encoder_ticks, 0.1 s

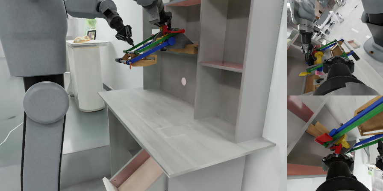R joints 38 58 -77 111 -82 19 -30, 580 92 423, 68 58 -45, -72 64 -26, 13. L joints -41 -6 84 -116 -26 -16 47, 411 140 345, 22 -76 -61, -70 32 -64, 0. Camera 25 -881 410, 38 88 -28, 92 -40 0
2486,2707,1169,3306,1111,2264,1712,13,1582,1984,3005,727,1755,1862,2581,0

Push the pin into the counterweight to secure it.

2480,2709,1165,3302,1104,2259,1715,0,1582,1984,3005,727,1755,1862,2581,0
